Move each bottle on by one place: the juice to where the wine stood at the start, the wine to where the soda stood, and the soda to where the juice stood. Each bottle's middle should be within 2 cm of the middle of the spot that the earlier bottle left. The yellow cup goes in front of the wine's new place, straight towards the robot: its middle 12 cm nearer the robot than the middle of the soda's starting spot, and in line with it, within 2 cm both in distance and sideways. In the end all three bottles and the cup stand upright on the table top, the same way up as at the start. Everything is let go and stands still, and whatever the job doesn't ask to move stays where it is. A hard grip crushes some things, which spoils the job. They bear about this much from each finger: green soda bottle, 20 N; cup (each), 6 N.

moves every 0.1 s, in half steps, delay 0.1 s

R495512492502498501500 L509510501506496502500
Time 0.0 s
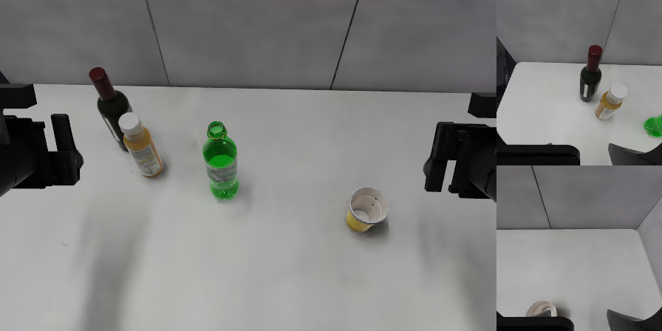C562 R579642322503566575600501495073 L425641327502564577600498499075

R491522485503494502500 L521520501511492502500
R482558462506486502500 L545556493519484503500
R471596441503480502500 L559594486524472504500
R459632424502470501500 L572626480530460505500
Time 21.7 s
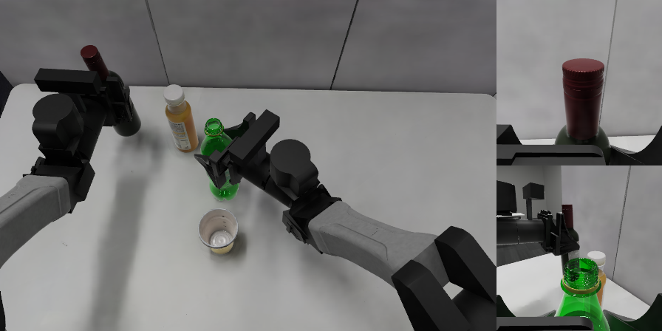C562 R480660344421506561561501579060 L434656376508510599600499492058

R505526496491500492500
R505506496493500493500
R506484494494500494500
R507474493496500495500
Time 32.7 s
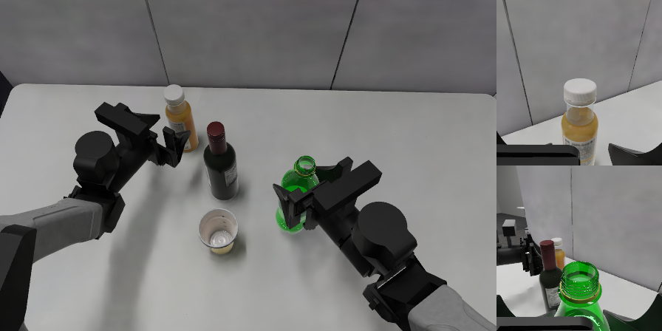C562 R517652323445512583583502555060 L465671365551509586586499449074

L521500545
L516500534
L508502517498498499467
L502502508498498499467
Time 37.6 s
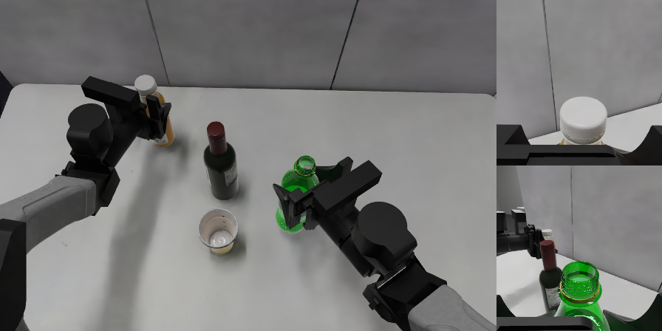C562 R517652323445512583583502555060 L452666375533512594594499467049

L396482488504458498490
L422492485504466498490
L450518482501478498490
L467538481498484499490
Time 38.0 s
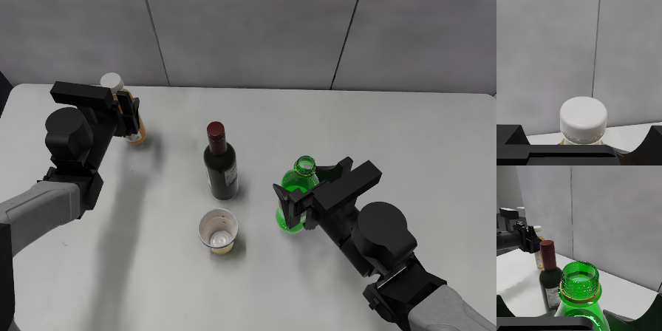C562 R517652323445512583583502555060 L438665376515509598599500485049

L478546483497488498490
L482558484494490498490
L483560489488492500490
L484554495487492499490
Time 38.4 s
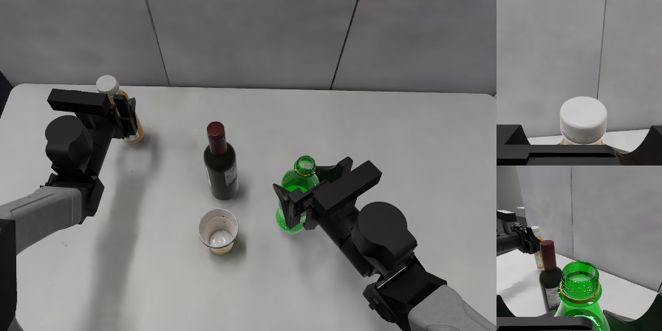C562 R517652323445512583583502555060 L436666376512505599599500488049

L485538493489492498490
L485528493491492499490
L485522493493492500490
L485520493494494498490
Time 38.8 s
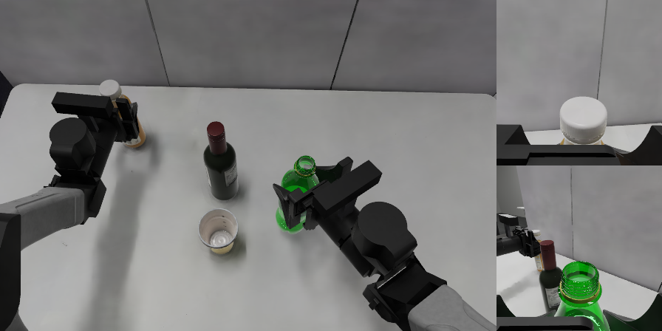C562 R517652323445512583583502555060 L436669376512507599599500488049

L485520493494494498490
L485520493493494500490
L487520494493494500490
L490516494496494500490
L493512496
L496512495
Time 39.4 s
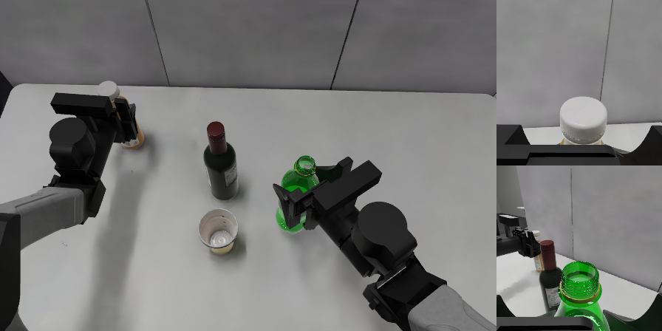C562 R517652323445512583583502555060 L435670376509509599600499491049

L499510494
L500506496
hold
hold
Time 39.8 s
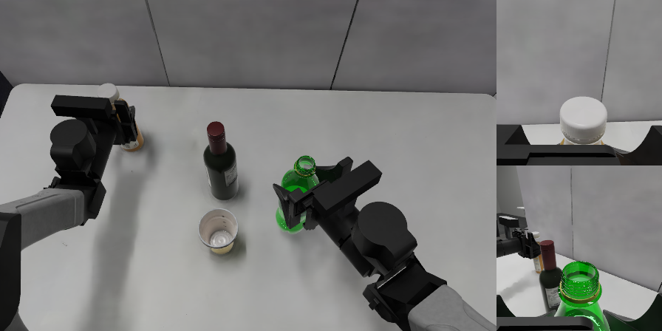C562 R517652323445512583583502555060 L434671375508510599600499492049

R494490498 L501502498500502500526
R491478496500502500500 L500500500500502500526
R477448492 L500504486499502502519
R465420487503506502500 L501508469
